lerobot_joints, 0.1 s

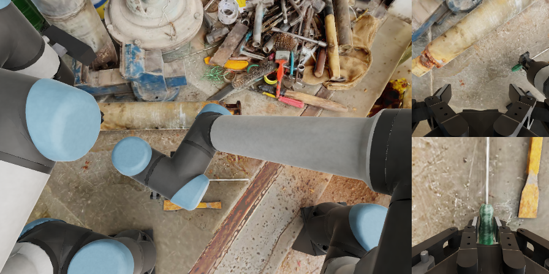R joints -127 -70 114 -132 -91 150, 207 194 48, 0 -2 -100, -99 12 0, 22. L joints -203 -116 116 -89 -89 17, 332 313 306, -1 2 -100, -65 -76 -1, 85. Camera 63 68 767, 35 -4 -94, -13 -99 -1
{"right_j1.pos": -126.6, "right_j2.pos": -70.0, "right_j3.pos": 113.7, "right_j4.pos": -132.5, "right_j5.pos": -90.8, "right_j6.pos": 150.3, "right_grip.pos": 26, "left_j1.pos": -203.2, "left_j2.pos": -116.3, "left_j3.pos": 115.7, "left_j4.pos": -88.9, "left_j5.pos": -89.2, "left_j6.pos": 17.2, "left_grip.pos": 100}

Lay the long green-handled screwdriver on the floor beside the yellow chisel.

{"right_j1.pos": -126.5, "right_j2.pos": -69.0, "right_j3.pos": 114.2, "right_j4.pos": -133.8, "right_j5.pos": -90.8, "right_j6.pos": 150.3, "right_grip.pos": 0, "left_j1.pos": -203.2, "left_j2.pos": -116.3, "left_j3.pos": 115.7, "left_j4.pos": -88.9, "left_j5.pos": -89.2, "left_j6.pos": 17.2, "left_grip.pos": 100}
